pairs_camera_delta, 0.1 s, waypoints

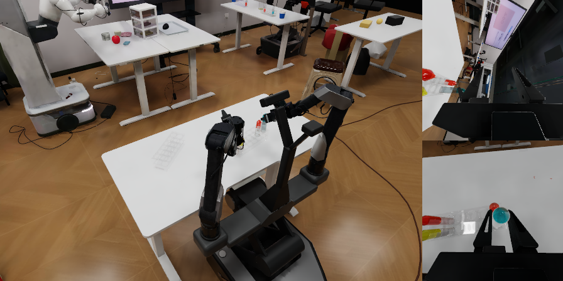R 295 -124 1490, -45 6 89, 85 -29 45, 28. L 67 -118 1314, -22 -63 74, -30 -68 -67, 56. Camera 995, 0 -77 -64

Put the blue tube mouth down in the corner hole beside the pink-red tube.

R: position x=+0 y=+4 z=-4 rotation rx=+2.5 ry=-0.3 rz=-0.1 grip=-28 | L: position x=+0 y=-1 z=+0 rotation rx=-0.1 ry=-0.3 rz=+0.2 grip=-1
